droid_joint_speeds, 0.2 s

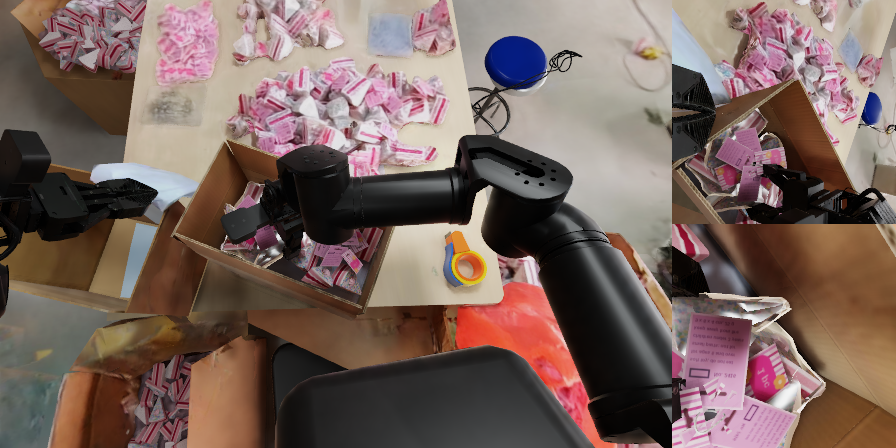R joints -73 -7 94 -89 -18 52 52, 373 134 267, -11 27 -96, 91 41 2, 47. L joints 1 60 19 -124 15 52 -73, 431 323 469, 36 -56 -74, -87 -49 -6, 0. Camera 164 31 1030, 30 -4 -95, -12 -99 0

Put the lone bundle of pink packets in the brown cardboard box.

[0.07, 0.03, 0.04, 0.11, 0.03, -0.09, -0.04, 0.94, -0.33, 0.09, -0.41, 0.19, 0.03, -0.15, 0.02, 1.00]
